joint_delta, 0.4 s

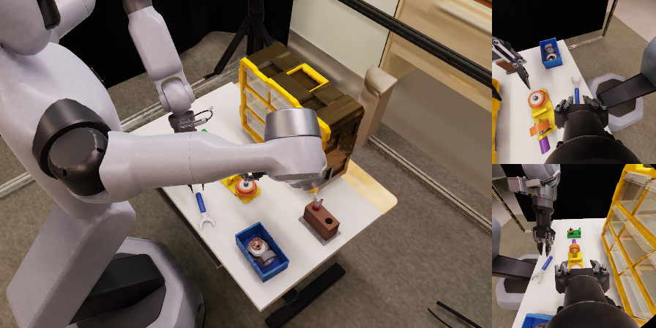R joints -140 -52 58 87 69 20 -35, 433 -100 123, -2 71 -71, 100 3 0, 73. L joints 142 73 -62 -106 -63 3 9, 279 -37 70, -18 -48 -86, -94 34 1, 32. Camera -55 -728 1128, 38 50 -78, 79 -61 0

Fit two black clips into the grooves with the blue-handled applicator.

R500500500500500500500501 L526503484518511517500499
